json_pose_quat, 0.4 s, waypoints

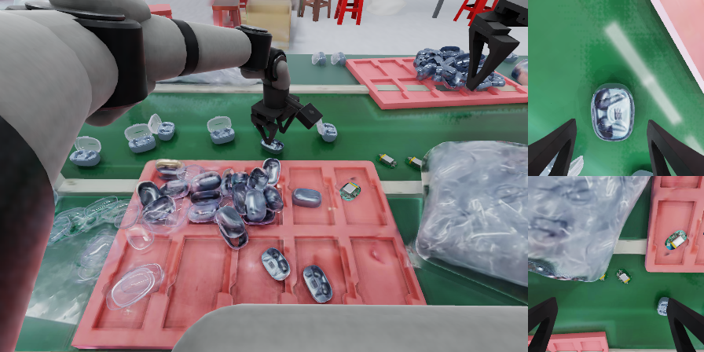R 409 -272 290, 0 -1 -100, 0 100 -1, 89. L 588 35 61, 1 -1 -100, -78 62 -2, 56. Base. Camera 64 60 455, 70 0 -72, 1 -100 0
{"right": {"position": [0.409, -0.272, 0.290], "rotation": [0.001, -0.001, 1.000, -0.003], "gripper": 0.089}, "left": {"position": [0.588, 0.035, 0.061], "rotation": [0.001, -0.433, 0.901, -0.009], "gripper": 0.056}, "base": [0.000, 0.000, 0.000]}

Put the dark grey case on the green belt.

{"left": {"position": [0.561, 0.034, 0.112], "rotation": [0.007, -0.429, 0.903, -0.010], "gripper": 0.058}}
